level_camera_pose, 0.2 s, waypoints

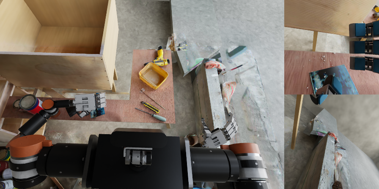R 482 1047 312, 1 60 80, -100 -1 2, 142, tips -102 -34 149, -164 -201 127, -135 -219 125, -105 -237 123. L -305 1049 424, -10 85 51, 82 -22 52, 30, tips -100 67 134, -95 109 132, -68 124 130, -40 134 121. Camera 1111, 2 90 43, 100 -2 0
R621762328501560580400499502142t500500500i500500500m500500500r500500500 L424762356490585551582478552030t500500500i500500500m500500500r500500500

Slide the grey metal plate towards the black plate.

done
